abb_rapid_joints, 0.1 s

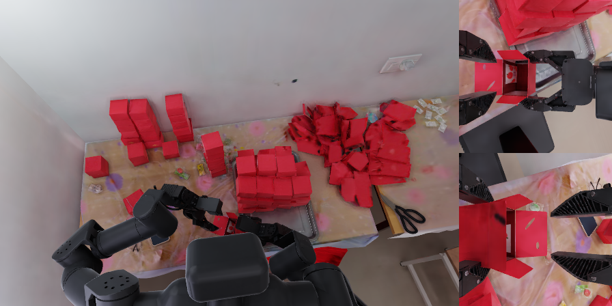R joints 19 -28 30 -145 35 61 60, 251 -36 86, 20 58 -79, 95 -32 0, 74. L joints -35 46 -56 -139 -11 56 -79, 275 32 165, -16 -47 -87, -94 33 0, 45. Camera 32 -22 1245, 43 0 -90, -4 -100 -2
T_ROB_R: MoveAbsJ [18.9,-27.9,30.1,-145.5,35.2,60.8,60.5], vmax, fine, tool0;
T_ROB_R: g_MoveTo 74.2;
T_ROB_L: MoveAbsJ [-35.4,45.7,-55.8,-138.6,-11.1,55.8,-78.8], vmax, fine, tool0;
T_ROB_L: g_MoveTo 45.1;

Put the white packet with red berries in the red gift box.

T_ROB_R: MoveAbsJ [22.9,-27.3,25.6,-144.6,30.5,53.7,57.6], vmax, fine, tool0;
T_ROB_R: g_MoveTo 33.0;
T_ROB_L: MoveAbsJ [-37.3,46.6,-57.1,-139.7,-12.6,57.6,-80.7], vmax, fine, tool0;
T_ROB_L: g_MoveTo 44.8;
